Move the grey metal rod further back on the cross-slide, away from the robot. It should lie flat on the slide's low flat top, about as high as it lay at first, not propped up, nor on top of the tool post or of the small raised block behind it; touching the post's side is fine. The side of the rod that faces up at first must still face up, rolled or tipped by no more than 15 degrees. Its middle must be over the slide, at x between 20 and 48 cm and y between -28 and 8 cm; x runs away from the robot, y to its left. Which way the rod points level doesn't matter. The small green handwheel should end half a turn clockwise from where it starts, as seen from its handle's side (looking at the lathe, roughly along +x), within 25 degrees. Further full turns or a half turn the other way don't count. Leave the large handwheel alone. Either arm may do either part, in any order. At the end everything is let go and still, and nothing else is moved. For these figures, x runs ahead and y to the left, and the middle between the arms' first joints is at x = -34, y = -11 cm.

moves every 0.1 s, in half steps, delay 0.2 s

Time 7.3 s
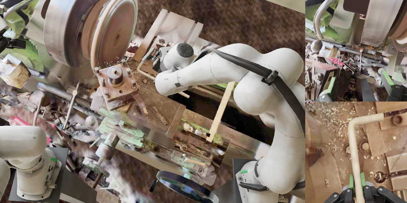C565 R510805424474595515549500587015e582669347 L373719407501588547600501497087e384675257

R494500561500504500490
R496500564
R496502562500502500490
R494502563500502500490
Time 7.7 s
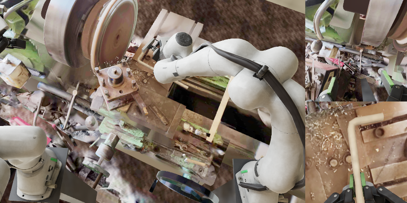C565 R510805436474595516552500586015e581674352 L373719407501588547600501497087e384675257

R496502564500504500490
R496506560
R495510552
R497510538
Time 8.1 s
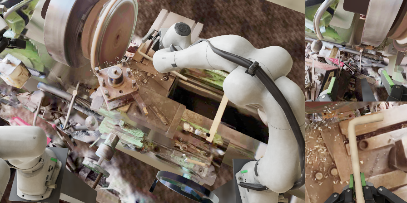C565 R510805449475595517554500584015e579680357 L373719407501588547600501497087e384675257

R498518524
R497524512
R497528510
R497520512
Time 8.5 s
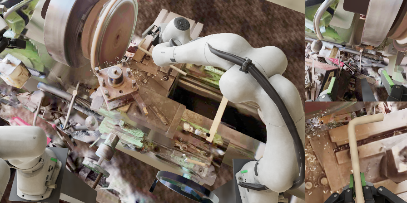C565 R510807456475595517554500584015e579685361 L373719407501588547600501497087e384675257

R497514510
R497512508
R496516504
R496518504
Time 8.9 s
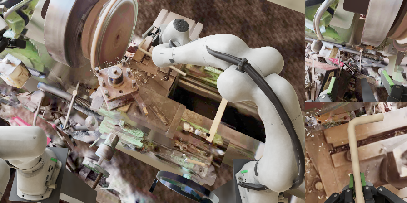C565 R510811457475595517554499584015e578688363 L373719407501588547600501497087e384675257

R498516502
R498508502
R496502502
hold
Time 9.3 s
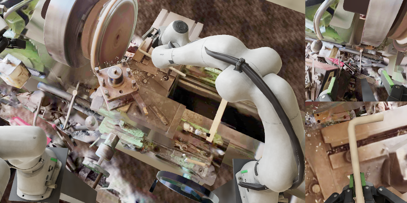C565 R509813458475595517554499584015e577690364 L373719407501588547600501497087e384675257

hold
hold
hold
hold
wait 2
